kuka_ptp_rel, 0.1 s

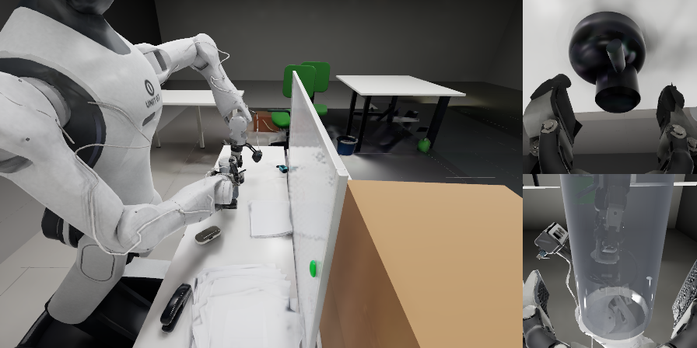R joints -59 -97 16 -62 105 22 -2, 236 329 124, 0 96 -28, -100 0 0, 119. L joints 154 25 -104 -95 -21 6 -37, 235 471 63, -15 1 -99, -8 -100 0, 74. Camera 418 -589 646, -4 87 -49, 100 5 0

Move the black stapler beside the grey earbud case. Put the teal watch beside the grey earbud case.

R: PTP_REL {A1 -0.28, A2 1.43, A3 0.23, A4 -1.78, A5 0.20, A6 0.05, A7 -0.48}
R: GRIP(119.8)
L: PTP_REL {A1 -1.61, A2 -0.71, A3 0.68, A4 -0.44, A5 0.16, A6 -0.10, A7 -0.60}
L: GRIP(84.5)
